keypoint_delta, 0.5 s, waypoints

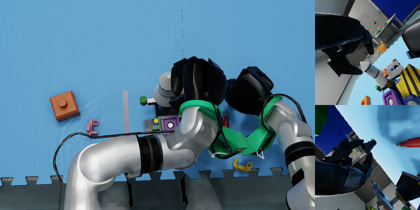R 201 965 342, 18 76 62, -96 0 27, 35, tips -3 60 135, -4 103 133, -43 38 56. L 55 816 285, -52 76 38, -62 -3 -78, 56, tips 8 -53 136, 5 -116 137, -37 -38 67. Camera 1040, 0 96 29, 100 0 0

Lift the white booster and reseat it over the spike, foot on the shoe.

R500500500466500509534500490t500500500i500501500m500500500 L500512518493500469477496496t500500500i500501500
